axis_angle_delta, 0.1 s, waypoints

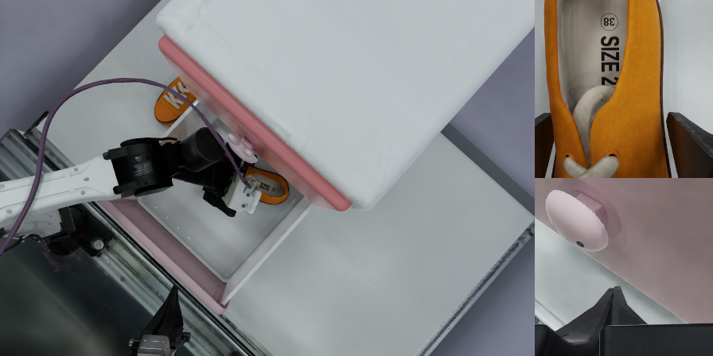R 103 0 187, 78 61 -17, 62 -79 1, 0. L 361 49 153, 35 -67 -66, -92 -36 -12, 72. Camera 364 -12 870, 4 4 -100, 68 -74 0

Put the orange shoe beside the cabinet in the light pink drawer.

right position: 0.0 0.0 0.0; rotation: 0.29 -0.55 -0.78 0.4
left position: -1.1 -0.1 -1.1; rotation: -0.30 0.63 -0.72 3.8; gripper: 3.1
